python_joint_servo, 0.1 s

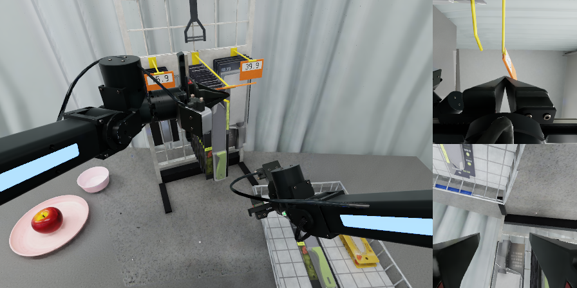R joints 20 82 32 6 14 1, 345 -171 205, 73 1 -68, -17 97 -16, 67. L joints -22 87 72 12 50 91, 358 -32 517, 31 -95 -2, 2 -1 100, 0. Camera -57 3 709, 80 -4 -60, -6 -100 -1
right.servo_j([0.354, 1.425, 0.551, 0.096, 0.252, 0.011])
right.gripper.move(0.067)
left.servo_j([-0.386, 1.522, 1.264, 0.217, 0.874, 1.587])
left.gripper.move(0.000)

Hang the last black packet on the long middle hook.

right.servo_j([0.170, 1.473, 0.669, -0.291, 0.154, -0.033])
